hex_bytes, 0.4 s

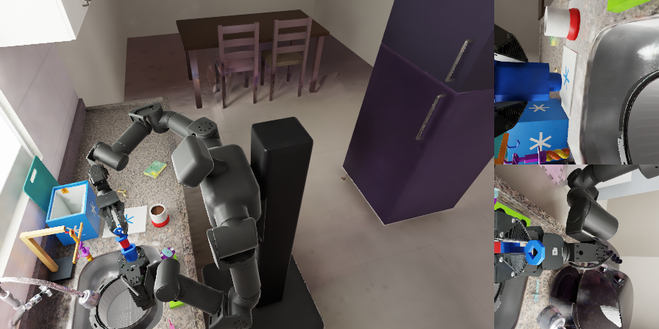R -452 903 595, 49 42 -76, -84 0 -54, 14. L -445 1024 589, -46 42 78, -86 0 -51, 48. Camera 1164, 0 69 73, 100 0 0

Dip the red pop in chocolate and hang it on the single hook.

81E8017FA7FD7FC7FAFFF8058017FE800800800F94
